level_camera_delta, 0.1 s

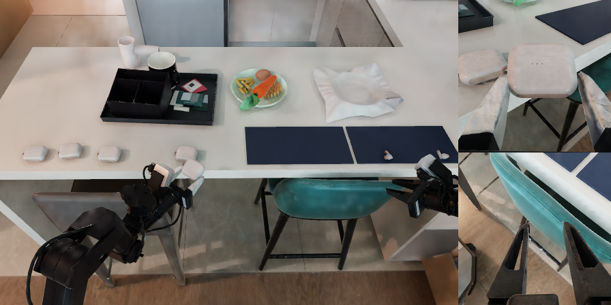R 416 677 427, -57 54 62, 72 -4 70, 32. L -94 703 482, 59 7 81, 81 -6 -59, 60. Camera 749, 1 79 62, 100 -1 0

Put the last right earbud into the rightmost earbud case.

R525502510501509500502 L472497519499486502460
